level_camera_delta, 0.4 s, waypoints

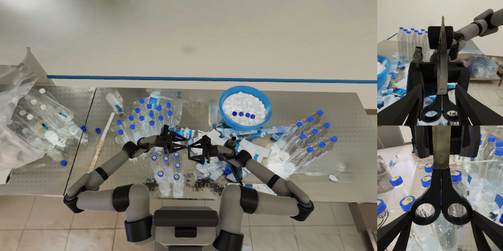R 30 999 442, -97 24 4, 8 12 99, 67. L -2 933 458, 100 -1 -9, -9 -11 -99, 39. Camera 1229, 1 86 51, 100 -2 0

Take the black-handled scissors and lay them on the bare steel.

R500500500501500499487 L510500497500501500462
